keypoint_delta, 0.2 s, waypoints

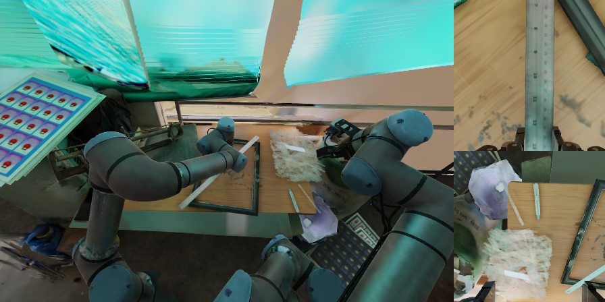R 382 540 445, 1 88 47, -100 1 -1, 87. L 9 893 660, 0 100 0, -76 0 65, 30. Camera 959, 2 76 65, 100 -2 0

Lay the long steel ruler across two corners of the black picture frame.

R500500500 L523529508509500495492500506
